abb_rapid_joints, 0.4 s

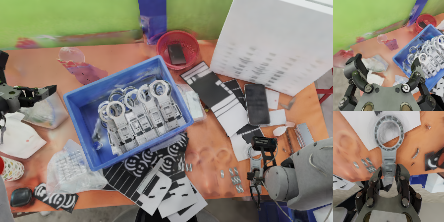R joints 13 -71 -88 -111 79 9 -25, 237 -287 28, 14 -1 -99, -8 -100 0, 38. L joints 83 -84 -117 -116 62 -35 -70, 457 356 292, 78 -20 -60, -26 -96 -3, 121. Camera 198 13 851, 30 0 -95, 1 -100 0
T_ROB_R: MoveAbsJ [13.4,-70.9,-87.7,-111.3,79.1,8.7,-24.5], vmax, fine, tool0;
T_ROB_R: g_MoveTo 37.9;
T_ROB_L: MoveAbsJ [82.9,-83.7,-117.2,-116.3,62.1,-34.8,-69.5], vmax, fine, tool0;
T_ROB_L: g_MoveTo 120.6;

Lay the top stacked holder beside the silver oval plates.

T_ROB_R: MoveAbsJ [11.0,-70.9,-87.0,-109.3,79.4,8.8,-24.9], vmax, fine, tool0;
T_ROB_R: g_MoveTo 19.7;
